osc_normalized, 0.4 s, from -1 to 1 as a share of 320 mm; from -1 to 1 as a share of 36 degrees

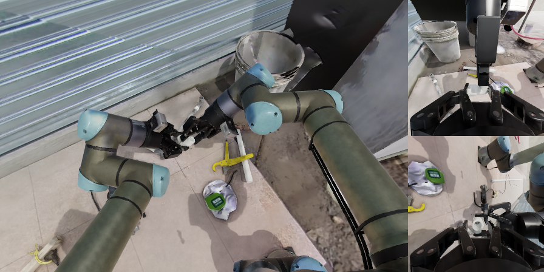R 493 -89 285, 0 71 -71, 0 71 71, 56. L 500 -68 265, -1 -70 -71, -100 0 0, 52. Camera 162 -28 899, 46 -16 -87, -33 -95 0

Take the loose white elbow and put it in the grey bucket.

[0.000, 0.000, 0.000, 0.000, 0.000, 0.000, -0.18, -0.001, 0.000, 0.001, 0.000, 0.000, 0.000, 0.73]
